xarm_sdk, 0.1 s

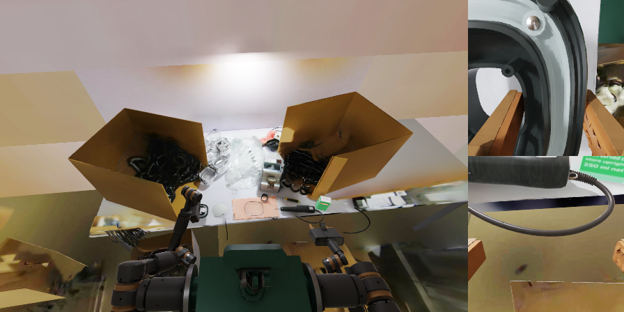R 360 -431 50, 79 0 -61, 0 -100 0, 72. L 438 262 53, 0 -9 -100, -100 -1 0, 29. Camera -108 50 1204, 66 -1 -75, -2 -100 -1
right.set_servo_cartesian([360.3, -430.7, 50.4, -180.0, -52.1, -0.2])
right.set_gripper_position(850)
left.set_servo_cartesian([438.4, 262.3, 53.2, -179.9, -5.1, -89.3])
left.set_gripper_position(338)

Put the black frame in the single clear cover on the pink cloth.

right.set_servo_cartesian([360.3, -431.0, 50.6, -180.0, -52.1, -0.2])
left.set_servo_cartesian([450.3, 212.6, 72.7, -179.8, -5.0, -90.2])
left.set_gripper_position(256)
